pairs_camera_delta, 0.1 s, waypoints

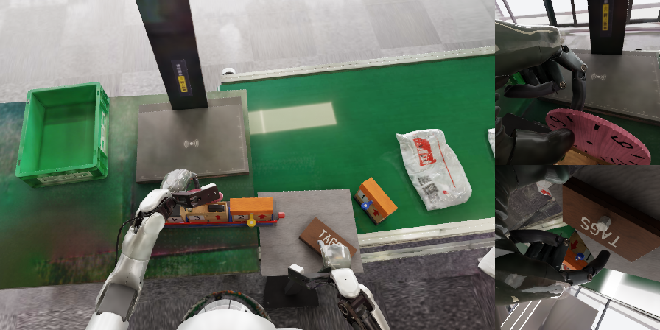R 250 324 1179, 9 40 91, -15 -90 41, 89, tips 23 95 128, 21 198 117, 2 108 56, -15 114 66, -36 110 60. L -159 80 1140, 40 34 85, -12 94 -32, 4, tips 21 -118 118, 23 -132 117, 2 -109 60, -15 -115 69, -37 -114 64. Camera 1300, -1 -43 -90

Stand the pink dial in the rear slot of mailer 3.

R: position x=+1 y=-1 z=+0 rotation rx=+0.1 ry=+0.0 rz=+0.0 grip=+2 thumb thumb_x=+0 thumb_y=+1 thumb_z=+0 index index_x=+0 index_y=+0 index_z=+0 | L: position x=+1 y=+3 z=+4 rotation rx=-0.5 ry=+0.2 rz=+0.2 grip=-4 thumb thumb_x=+0 thumb_y=+0 thumb_z=+0 index index_x=+0 index_y=+0 index_z=+0 middle middle_x=+0 middle_y=+0 middle_z=+0
